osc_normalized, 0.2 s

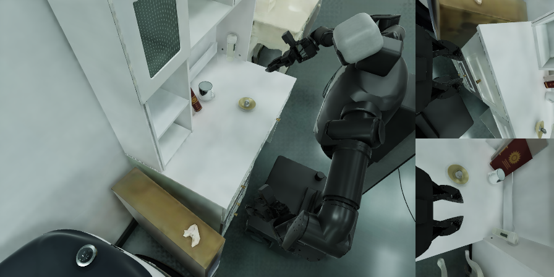R 430 -373 168, 69 2 -73, 3 -100 0, 37. L 192 326 -39, 59 -27 -76, -42 -91 0, 49. Camera 160 805 1118, 28 -50 -82, -87 -49 0

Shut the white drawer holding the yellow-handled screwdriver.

done
